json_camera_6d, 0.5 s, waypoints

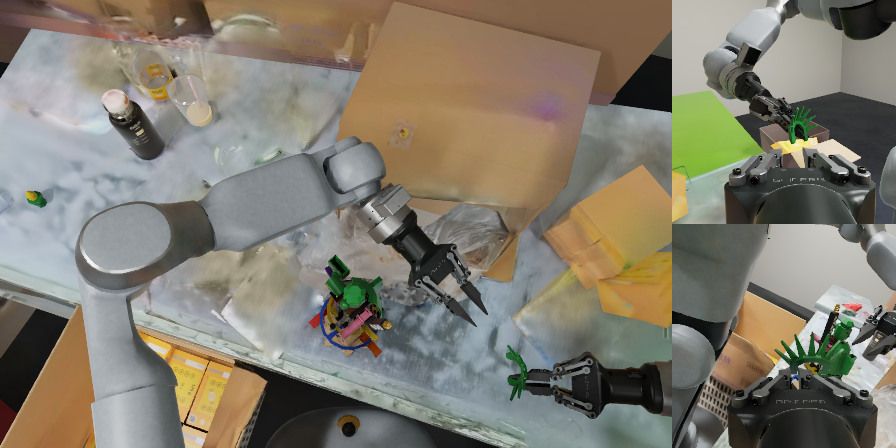R 279 243 817, -93 5 36, -5 -100 1, 9. L 219 141 816, 67 74 1, -73 66 -19, 25. Camera 1158, 0 -34 -94
{"right": {"position": [0.279, 0.243, 0.817], "rotation": [-0.359, 0.012, -0.933, -0.054, -0.998, 0.008], "gripper": 0.009}, "left": {"position": [0.219, 0.141, 0.816], "rotation": [0.145, -0.121, -0.982, -0.728, 0.660, -0.189], "gripper": 0.025}}

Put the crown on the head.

{"right": {"position": [0.276, 0.241, 0.814], "rotation": [-0.346, 0.016, -0.938, -0.051, -0.999, 0.002], "gripper": 0.000}, "left": {"position": [0.219, 0.141, 0.815], "rotation": [0.142, -0.125, -0.982, -0.727, 0.660, -0.189], "gripper": 0.023}}
